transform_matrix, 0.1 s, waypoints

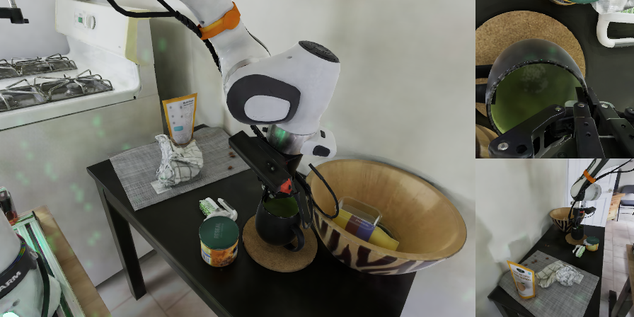R 488 -154 106, 3 19 -98, 15 97 19, 6. Camera 92 -423 513, 61 58 -54, 71 -70 5
matrix: -0.988 0.152 0.027 0.488 0.154 0.970 0.189 -0.154 0.003 0.191 -0.982 0.106; gripper: 0.006

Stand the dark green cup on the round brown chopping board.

matrix: -0.986 0.161 0.032 0.490 0.164 0.969 0.187 -0.153 -0.001 0.190 -0.982 0.106; gripper: 0.000
